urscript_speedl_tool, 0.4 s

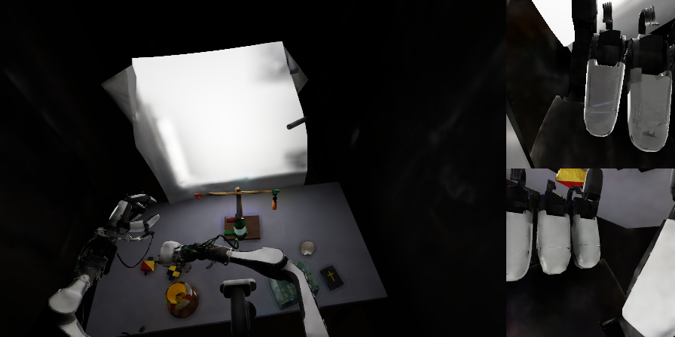R -353 1131 431, -13 87 -47, 96 0 -27, 66, tips 41 113 69, 43 20 77, 27 72 3, 40 72 -13, 54 69 -27. L -371 801 509, 96 -4 29, -29 -23 93, 39, tips 29 -96 68, 27 -31 71, 28 -67 7, 43 -64 -4, 59 -60 -15. Camera 1175, -2 76 65, 100 3 0

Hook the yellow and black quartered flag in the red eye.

speedl(in_tool([-0.002, -0.022, 0.014, 0.00, 0.00, 0.00]), a=5) # right
rq_move(58) # right
set_thumb([0.000, 0.000, 0.000]) # right
set_index([0.000, 0.000, 0.000]) # right
set_middle([0.000, 0.000, 0.000]) # right
set_ring([0.000, 0.000, 0.000]) # right
set_little([0.000, 0.000, 0.000]) # right
speedl(in_tool([0.000, 0.000, 0.000, 0.00, 0.00, 0.00]), a=5) # left
rq_move(132) # left
set_thumb([0.000, 0.000, 0.000]) # left
set_index([0.000, 0.000, 0.000]) # left
set_middle([0.000, 0.000, 0.000]) # left
set_ring([0.000, 0.000, 0.000]) # left
set_little([0.000, 0.000, 0.000]) # left
